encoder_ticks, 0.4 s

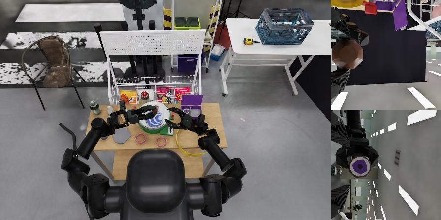R joints -25 -40 43 -84 -63 -24 53, 497 -50 328, 22 90 37, 97 -25 3, 72. L joints -40 42 -42 -85 149 49 3, 511 6 351, 27 -96 7, -2 6 100, 52. Camera -147 -31 1361, 54 -1 -84, -2 -100 1
1764,1597,2538,1090,1336,1770,2650,72,1590,2524,1567,1084,3748,2608,2085,52

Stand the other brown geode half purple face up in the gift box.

1755,1605,2543,1096,1342,1773,2644,72,1592,2524,1569,1085,3746,2609,2084,41
